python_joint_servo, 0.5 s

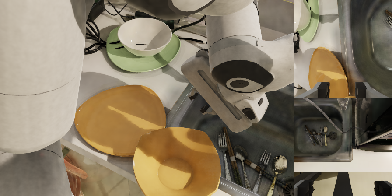R joints -1 -43 -1 -156 0 116 44, 330 -260 354, 5 1 -100, -2 -100 -1, 78. L joints -40 14 18 -139 39 130 -4, 424 160 117, 0 59 -81, -9 -80 -59, 32. Camera -117 7 733, 59 32 -74, 49 -87 1
right.servo_j([-0.015, -0.755, -0.016, -2.721, 0.002, 2.022, 0.777])
right.gripper.move(0.078)
left.servo_j([-0.702, 0.251, 0.315, -2.429, 0.683, 2.272, -0.070])
left.gripper.move(0.032)

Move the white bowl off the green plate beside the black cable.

left.servo_j([-0.564, 0.296, 0.406, -2.395, 0.852, 2.505, 0.146])
